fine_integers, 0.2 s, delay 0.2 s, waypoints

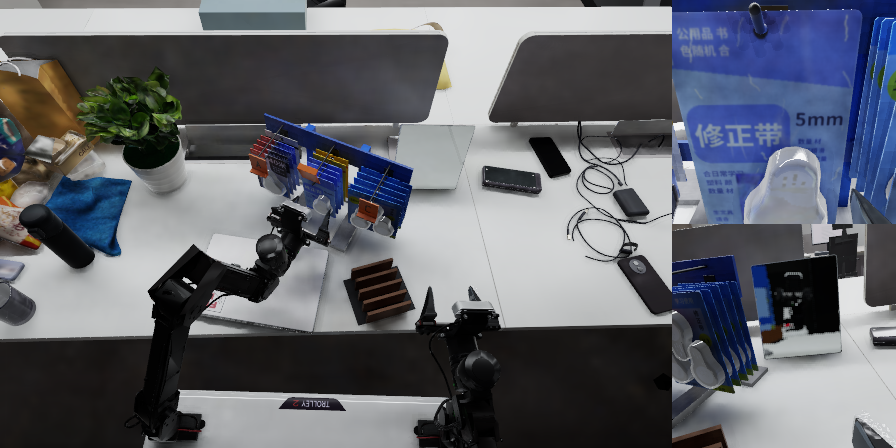R 247 -287 188, 100 7 1, 7 -99 -12, 88. L 488 17 140, 91 -42 6, -42 -91 -1, 87. Camera -103 -48 987, 54 0 -84, 3 -100 1
24699,-28734,18850,-21187,529,-21295,8756,48773,1739,13956,19241,-4325,20376,8719

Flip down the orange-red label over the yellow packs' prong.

24683,-28674,18827,-21187,481,-21274,8779,46721,3686,18956,19412,-6326,18816,8780
